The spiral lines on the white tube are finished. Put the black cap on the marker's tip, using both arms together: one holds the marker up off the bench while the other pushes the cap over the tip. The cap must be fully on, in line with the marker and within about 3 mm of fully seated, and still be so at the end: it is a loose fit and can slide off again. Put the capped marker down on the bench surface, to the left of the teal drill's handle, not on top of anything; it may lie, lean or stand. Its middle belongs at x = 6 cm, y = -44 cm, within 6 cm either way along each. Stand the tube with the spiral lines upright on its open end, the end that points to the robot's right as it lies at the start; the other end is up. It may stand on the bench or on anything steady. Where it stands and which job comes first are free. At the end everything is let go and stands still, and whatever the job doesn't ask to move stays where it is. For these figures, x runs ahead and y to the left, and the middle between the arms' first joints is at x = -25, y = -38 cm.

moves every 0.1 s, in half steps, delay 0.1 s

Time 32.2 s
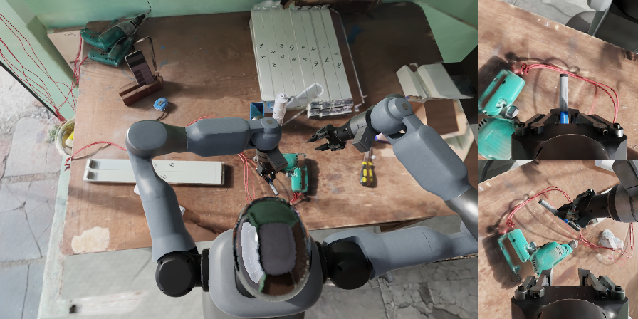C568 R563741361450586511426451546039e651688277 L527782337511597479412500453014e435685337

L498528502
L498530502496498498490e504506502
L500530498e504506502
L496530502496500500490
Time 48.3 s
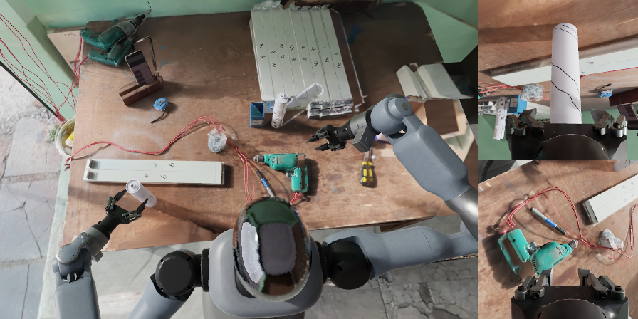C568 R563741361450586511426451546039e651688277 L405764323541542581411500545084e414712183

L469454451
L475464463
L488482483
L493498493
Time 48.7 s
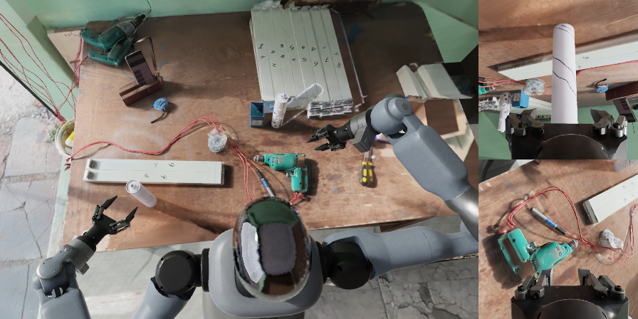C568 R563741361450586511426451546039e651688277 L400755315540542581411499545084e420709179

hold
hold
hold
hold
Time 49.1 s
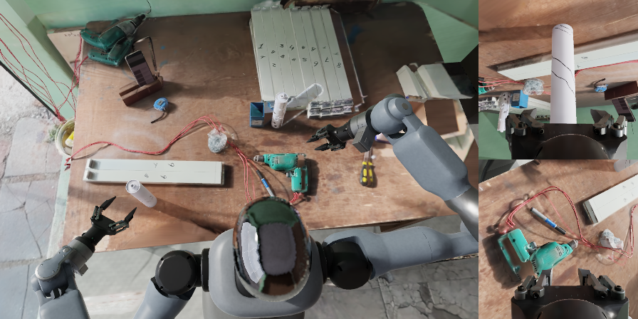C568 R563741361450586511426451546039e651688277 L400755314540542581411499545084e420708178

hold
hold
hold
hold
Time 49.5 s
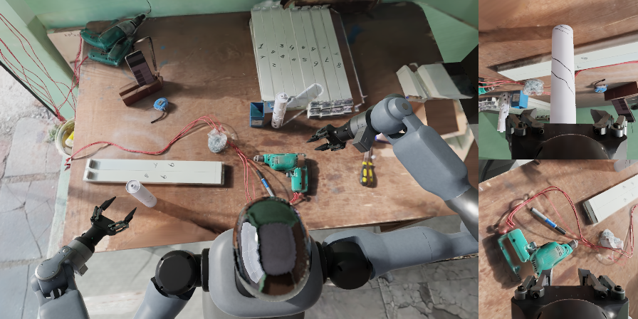C568 R563741361450586511426451546039e651688277 L400755314540542581410499545084e420708178

hold
hold
hold
hold
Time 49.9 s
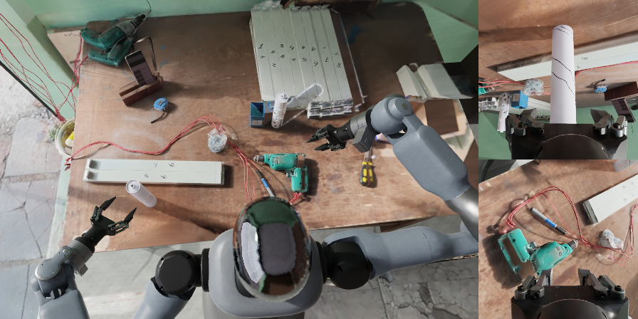C568 R563741361450586511426451546039e651688277 L400755314540542581410499545084e420708178

done
